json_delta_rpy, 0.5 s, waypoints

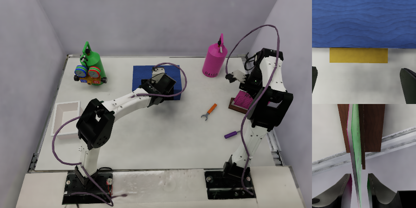R 363 -475 132, -3 -4 -100, 91 -42 -1, 18. L 395 -2 109, 75 0 -67, 1 -100 1, 92. Camera -173 20 939, 52 -1 -85, -2 -100 0

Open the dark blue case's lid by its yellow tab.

{"right": {"position": {"x": 1.2, "y": -0.5, "z": 35.4}, "rotation": {"roll": 0.1, "pitch": 0.2, "yaw": 0.2}, "grip": 0.20}, "left": {"position": {"x": 12.2, "y": -2.2, "z": -16.3}, "rotation": {"roll": 0.3, "pitch": 0.7, "yaw": -0.7}}}
